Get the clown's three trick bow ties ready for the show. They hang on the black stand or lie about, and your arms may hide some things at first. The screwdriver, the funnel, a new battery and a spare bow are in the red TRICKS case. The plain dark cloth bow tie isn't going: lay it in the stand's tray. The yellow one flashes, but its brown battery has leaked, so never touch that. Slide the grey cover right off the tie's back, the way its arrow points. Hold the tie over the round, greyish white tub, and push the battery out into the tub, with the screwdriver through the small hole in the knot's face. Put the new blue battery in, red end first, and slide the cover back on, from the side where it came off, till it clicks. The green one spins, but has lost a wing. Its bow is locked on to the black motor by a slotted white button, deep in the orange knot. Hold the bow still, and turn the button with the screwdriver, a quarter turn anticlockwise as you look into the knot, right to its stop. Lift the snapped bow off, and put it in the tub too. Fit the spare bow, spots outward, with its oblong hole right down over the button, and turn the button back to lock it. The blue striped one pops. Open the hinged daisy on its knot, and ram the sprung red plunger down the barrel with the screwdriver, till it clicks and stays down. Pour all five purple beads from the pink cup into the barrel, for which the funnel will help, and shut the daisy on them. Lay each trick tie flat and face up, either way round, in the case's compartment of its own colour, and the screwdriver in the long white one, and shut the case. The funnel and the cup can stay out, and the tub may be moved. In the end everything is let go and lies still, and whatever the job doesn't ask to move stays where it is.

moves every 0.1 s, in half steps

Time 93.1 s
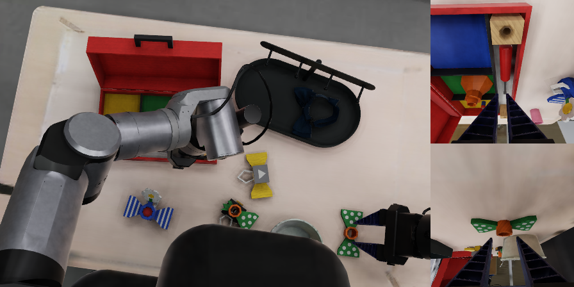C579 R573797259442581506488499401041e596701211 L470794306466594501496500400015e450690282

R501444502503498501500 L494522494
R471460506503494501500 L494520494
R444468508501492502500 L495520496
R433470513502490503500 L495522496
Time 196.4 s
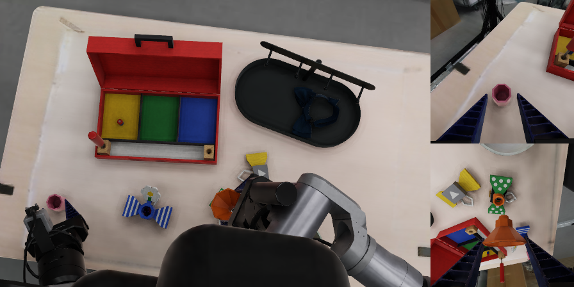C579 R506773271473596507459496409066e581710225 L410793274468558575592500539050e391698218

R571498506492506484490e515494498
R569502502492506486490
R572504503493506485490
R572508503492506484490
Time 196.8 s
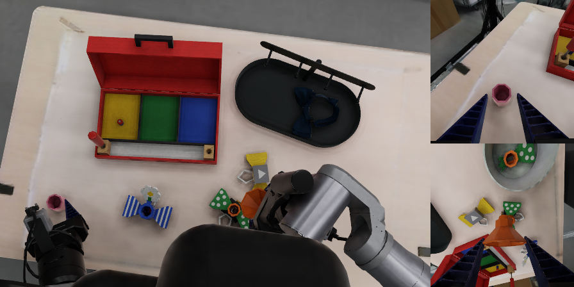C579 R519773272483598504455495411066e584708225 L410793274468558575592500539050e391698218

R570512504492506484490
R571514506492506484490
R570518504491506485490
R570522504492506484490
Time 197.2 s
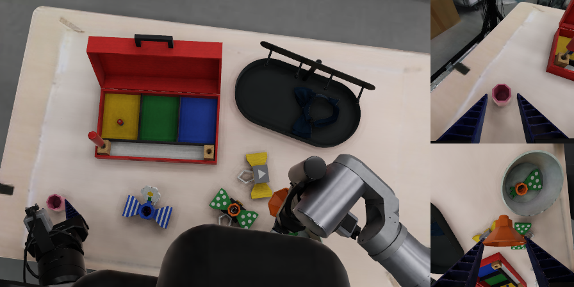C579 R535777272496600497450496413066e588705227 L410793274468558575592500539050e391698218

R570524504492506484490
R542514503495504491490
R543516502495504491490
R558522502494504487490e518482515
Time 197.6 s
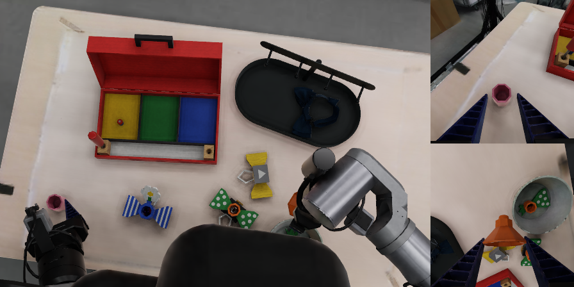C579 R544780272503600494448496415066e589704227 L410793274468558575592500539050e391698218

R572526503492506484490e519480516
R542514503495504491490
R540516501495504491490
R556522503494504487490
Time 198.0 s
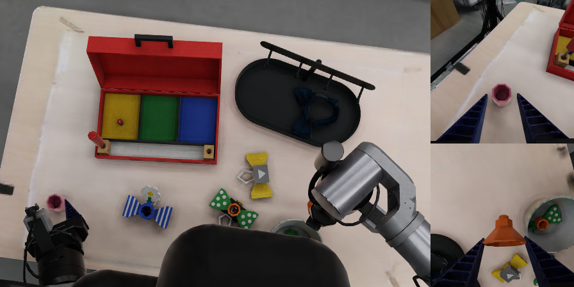C579 R557785273512599489444498417066e592701230 L410793274468558575592500539050e391698218

R570526504492506484490
R543514502495504491490
R539516502498504492490
R542520503496504490490
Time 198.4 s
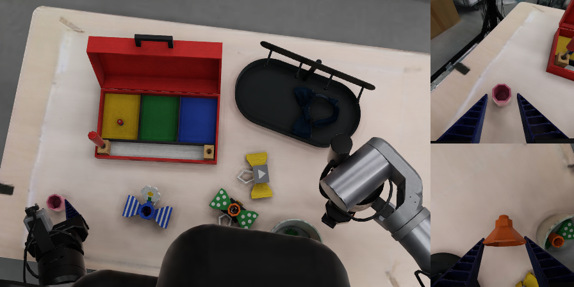C579 R567789273520597485441499419066e592701231 L410793274468558575592500539050e391698218

R543522502494504490490e502492518
R533516503496502493490e502492518
R523510503
R512514500498500497490
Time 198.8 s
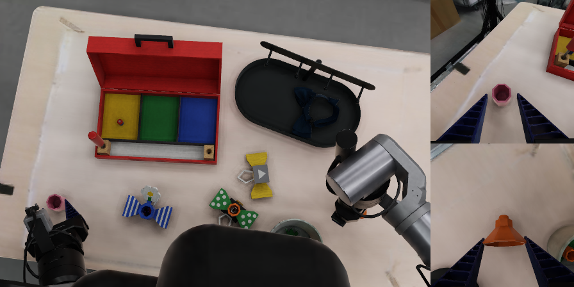C579 R573792273524595482440500420066e592700233 L410793274468558575592500539050e391698218

R505518501
R501518502
R503514501
R503510501
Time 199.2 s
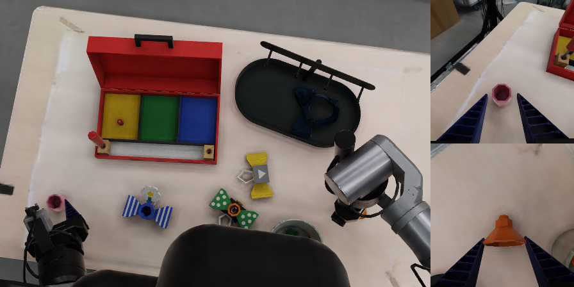C579 R574795273524595482440500420066e591701233 L410793274468558575592500539050e391698218

R503510501
R501510502
R500510500
R501508502
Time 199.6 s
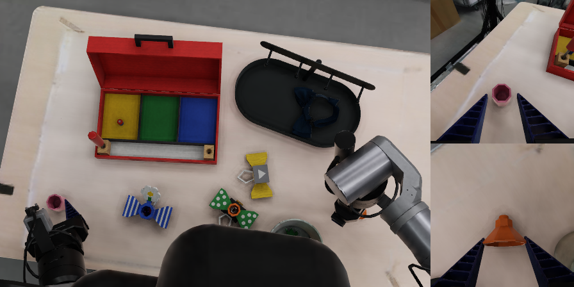C579 R574797273524595482440500420066e590701234 L410793274468558575592500539050e391698218

R501504502
hold
hold
hold
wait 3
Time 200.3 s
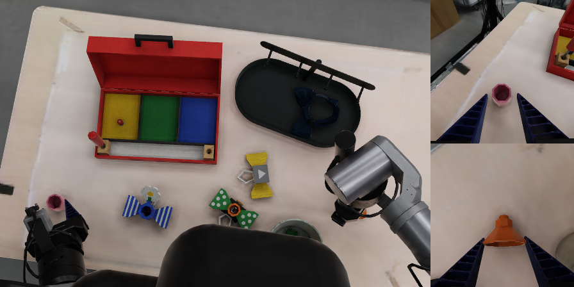C579 R574798274524595482440500420066e590701234 L410793274468558575592500539050e391698218

R499500498500502500517
R499500498500502500517
R500500500500500500515
hold
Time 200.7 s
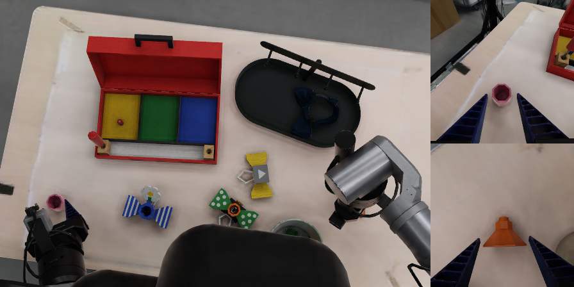C579 R574798274524595482440500420081e590701234 L410793274468558575592500539050e391698218

hold
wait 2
R497472502 L523496507491508501500
R491442505 L546492514481516500500
R492446510 L548490517484514496500
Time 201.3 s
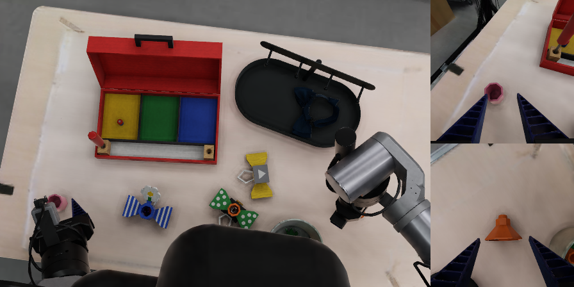C579 R573792274525595481440500420081e592700234 L413792274472563572594504534050e389697220

R494474506 L553488517481514495500
R500494500 L564486520475518497500
L574480530475522494500
L572480529475522494500
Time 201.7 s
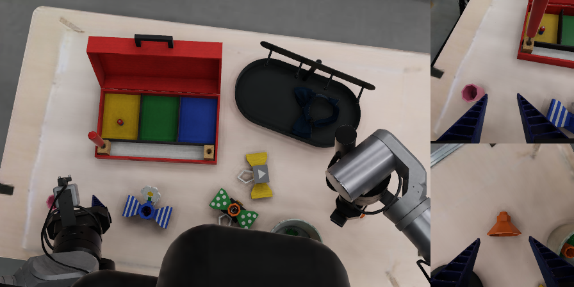C579 R573789275524595482440500420081e593699234 L426790277483577561598508518050e387695228

L571480527475520497460e501498544
Re506490510 L573480531476520496460e509504546
Re507488512 L573480531475520494464
L571480532476522496483
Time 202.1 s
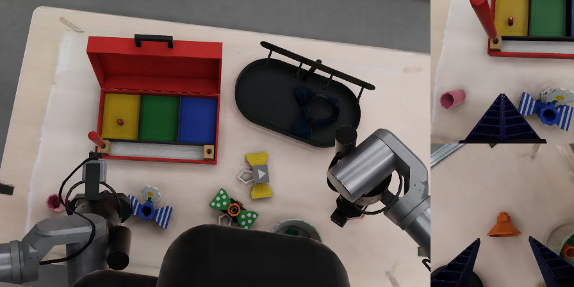C579 R573789275524595482440500420081e594698235 L439788280491588547600508503003e388694237

L571478532476522496500
L572480529476520496500
L545486524489512497500
L537490522489510497500
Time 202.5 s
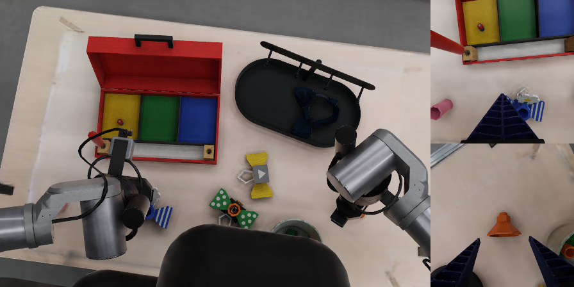C579 R573789274524595482440500420081e594697235 L451784285499595532599505488000e393695250

L538492512483512499500
L546486526487512498500e531508535
Re505490509 L526492515493506500500e519508516
Re506490510 L521494511493504500500
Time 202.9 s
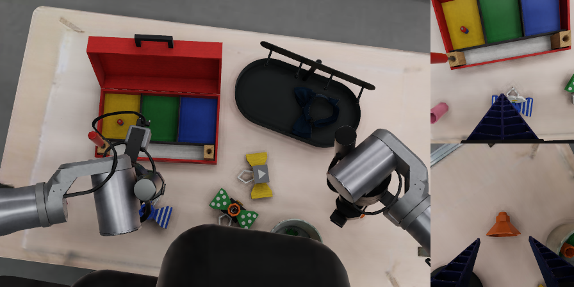C579 R573789274524595482440500420081e594697236 L458783287501597523598503480000e397696256

L521496508490506499500
L524494513493506497500
L518496510495506499500
L517496508495504499500
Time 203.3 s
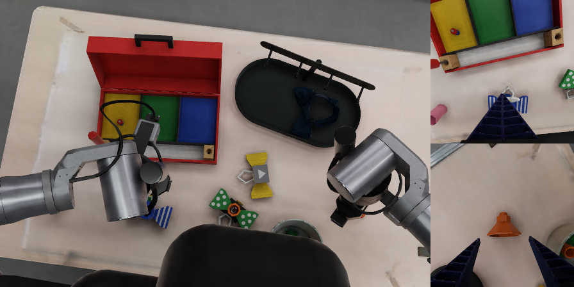C579 R573789274524595482440500420081e595696237 L461782288503598517597501476000e400695260

L515496509
L511496507497502499500
L512496504496504500500
L511496507497504499500
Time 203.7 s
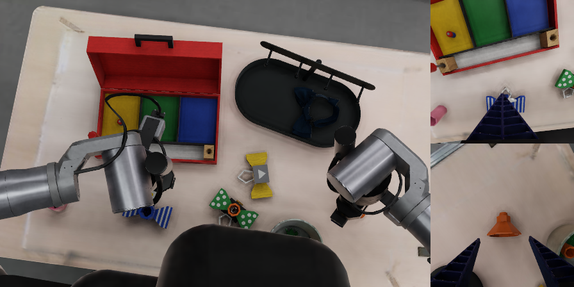C579 R573789274524595482440500420081e595696237 L463781289503599515596501473000e402695262

L512498504
L507498503
Re502494508 L507498503
Re502494508 L504500502
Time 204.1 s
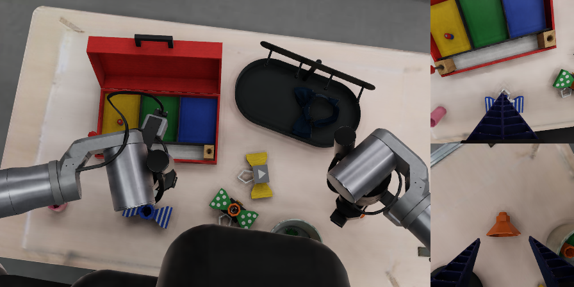C579 R573789274524595482440500420081e595696237 L464781289504599514596500473000e402695262

L504500502
hold
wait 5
L502512499
L501526497498500501500
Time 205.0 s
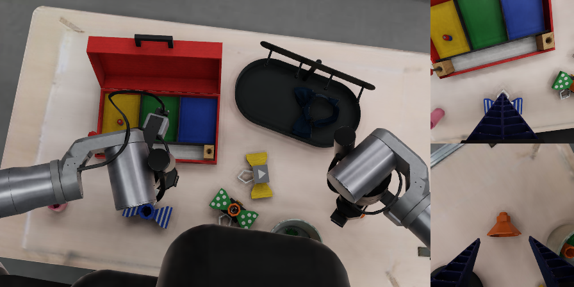C579 R573789274524595482440500420081e595695237 L465782290504599514596500473000e403696262

L500536496
L499536494
L496532490
L495530489
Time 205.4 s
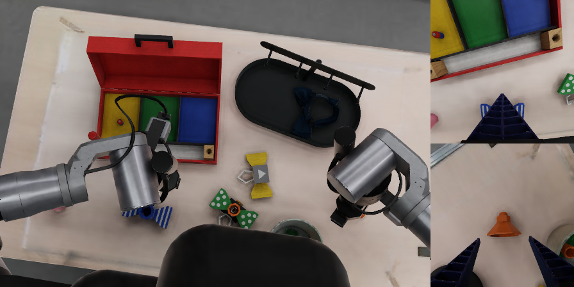C579 R573789274524595482440500420081e595695237 L465788289504599514596500473000e405698261

L492516479
L490502469
L489490467
L488484470
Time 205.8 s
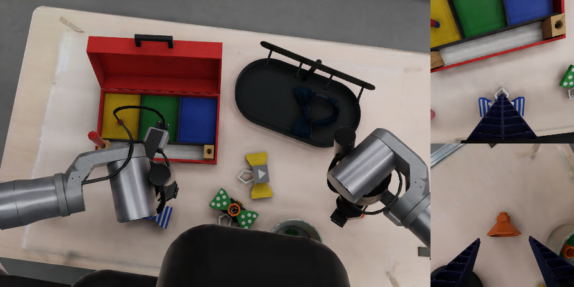C579 R573789274524595482440500420081e595695237 L464788284504599514596500473000e403699259

L489484471
L489486467
L488492465
L488498465
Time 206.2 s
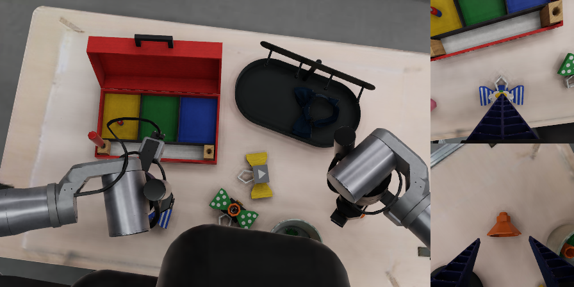C579 R573789274524595482440500420081e595695237 L462786278504599514596500473000e400698256

L491502477e492506479
L492506479e495506480
L494508483
L495508480
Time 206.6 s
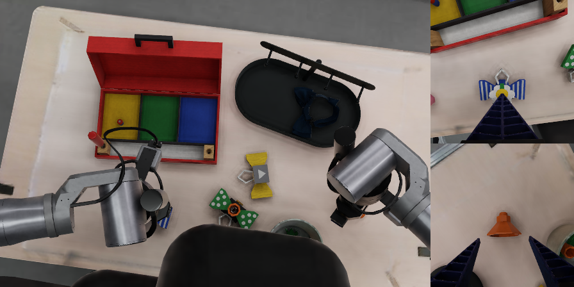C579 R573789274524595482440500420081e595695237 L461787274504599514596500473000e399699253

L495506484
L495506489
L495508491
L495510491
